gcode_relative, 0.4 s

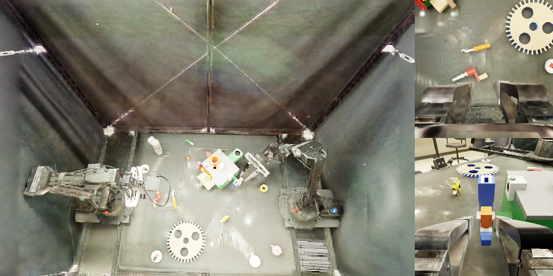R 135 -186 84, -66 71 -25, 73 68 1, 26. L 2 254 275, 0 -29 -96, -100 0 0, 24. Camera -223 0 1250, 44 0 -90, 2 -100 1

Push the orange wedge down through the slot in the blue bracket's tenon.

T1 G91 G1 X16.7 Y-23.0 Z4.7 A-0.4 B0.4 C-0.4 S26.5
T2 G91 G1 X0.0 Y0.0 Z0.0 A0.0 B0.0 C0.0 S23.8
